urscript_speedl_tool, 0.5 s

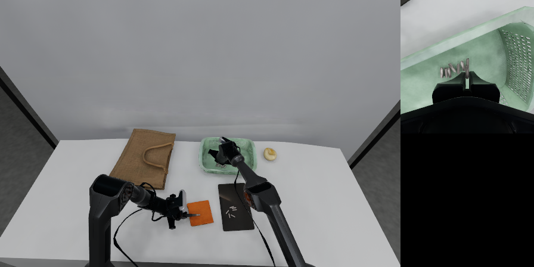R 82 936 652, -12 93 34, -88 -26 39, 4. L -91 951 374, 61 79 6, -7 -2 100, 13. Camera 989, -1 74 67, 100 2 0

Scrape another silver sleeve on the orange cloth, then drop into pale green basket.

speedl(in_tool([0.001, 0.000, 0.000, 0.00, 0.00, 0.00]), a=5) # right
rq_move(255) # right
speedl(in_tool([0.000, 0.000, 0.000, 0.00, -0.01, 0.00]), a=5) # left
rq_move(255) # left
